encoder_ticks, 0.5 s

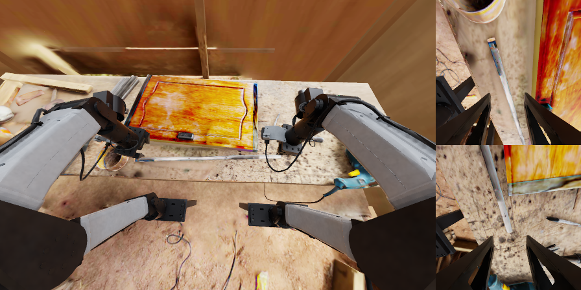R joints -4 85 62 -65 -3 -85, 253 -239 105, 3 5 -100, 99 -16 2, 53. L joints 18 79 56 -64 -2 -63, 218 306 106, 4 5 -100, 99 -15 4, 54. Camera 51 -4 568, 40 2 -92, 5 -100 0
2001,3017,2748,1310,2013,1078,53,2251,2945,2686,1318,2026,1327,54

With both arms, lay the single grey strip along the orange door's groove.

2034,3106,2616,1504,2054,959,47,2284,3032,2546,1505,2051,1213,47
